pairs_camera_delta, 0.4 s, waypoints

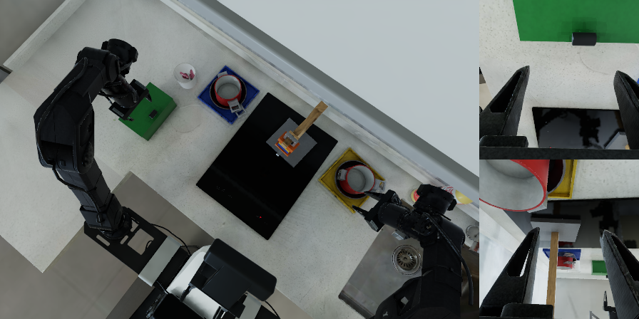R 354 122 752, -34 -20 92, -69 72 -10, 51. L -296 -149 772, 1 18 98, 59 -80 14, 69. Camera 900, 0 -17 -99

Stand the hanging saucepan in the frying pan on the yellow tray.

R: position x=-7 y=+15 z=-23 rotation rx=-0.2 ry=-0.1 rz=+0.1 grip=+20 | L: position x=-1 y=+0 z=-8 rotation rx=+0.5 ry=+0.0 rz=+0.1 grip=+1
